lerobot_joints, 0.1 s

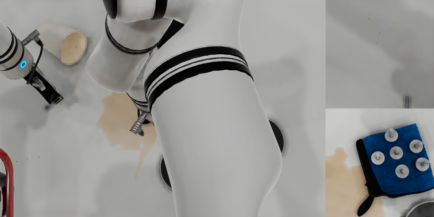R joints 102 102 -29 70 131 -25 -87, 330 -96 54, 9 -4 -100, -51 -86 -1, 28. L joints -70 -105 147 32 -80 -58 197, 429 141 33, 13 -2 -99, 77 64 9, 20. Camera -16 -213 871, 43 15 -89, 3 -99 -15
{"right_j1.pos": 101.9, "right_j2.pos": 101.7, "right_j3.pos": -28.9, "right_j4.pos": 70.4, "right_j5.pos": 130.6, "right_j6.pos": -24.7, "right_j7.pos": -87.0, "right_grip.pos": 44, "left_j1.pos": -69.5, "left_j2.pos": -105.4, "left_j3.pos": 147.0, "left_j4.pos": 31.9, "left_j5.pos": -80.1, "left_j6.pos": -57.8, "left_j7.pos": 197.1, "left_grip.pos": 33}

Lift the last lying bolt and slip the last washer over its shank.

{"right_j1.pos": 100.8, "right_j2.pos": 103.6, "right_j3.pos": -28.7, "right_j4.pos": 70.1, "right_j5.pos": 131.8, "right_j6.pos": -24.2, "right_j7.pos": -85.0, "right_grip.pos": 46, "left_j1.pos": -69.2, "left_j2.pos": -106.2, "left_j3.pos": 147.1, "left_j4.pos": 31.0, "left_j5.pos": -80.1, "left_j6.pos": -57.2, "left_j7.pos": 197.9, "left_grip.pos": 32}
